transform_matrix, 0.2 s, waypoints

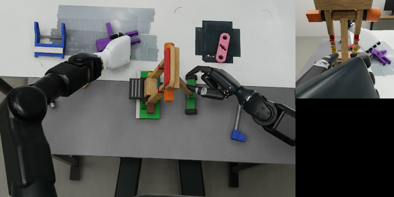R 452 -76 158, 0 99 -12, 100 0 -2, 23, tips -12 73 196, -5 114 195, -15 81 136, -37 91 130, -58 103 126. L 588 142 14, 31 13 -94, 30 -95 -3, 20, tips 18 62 194, 27 136 187, 33 95 136, 54 101 128, 77 112 122. Camera 129 26 1140, 26 1 -96, 3 -100 0
right matrix: 0.019 1.000 -0.001 0.452 0.115 -0.001 0.993 -0.076 0.993 -0.019 -0.115 0.158; gripper: 0.023; thumb: -0.012 0.073 0.196; index: -0.005 0.114 0.195; middle: -0.015 0.081 0.136; ring: -0.037 0.091 0.130; little: -0.058 0.103 0.126
left matrix: 0.901 0.301 0.312 0.588 0.273 -0.953 0.132 0.142 0.337 -0.033 -0.941 0.014; gripper: 0.020; thumb: 0.018 0.062 0.194; index: 0.027 0.136 0.187; middle: 0.033 0.095 0.136; ring: 0.054 0.101 0.128; little: 0.077 0.112 0.122

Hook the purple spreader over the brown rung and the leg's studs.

right matrix: 0.020 1.000 -0.001 0.452 0.115 -0.001 0.993 -0.076 0.993 -0.020 -0.115 0.158; gripper: 0.030; thumb: -0.012 0.074 0.196; index: -0.005 0.114 0.194
left matrix: 0.878 0.305 0.370 0.578 0.255 -0.950 0.179 0.139 0.406 -0.063 -0.912 0.020; gripper: 0.027; thumb: 0.019 0.063 0.195
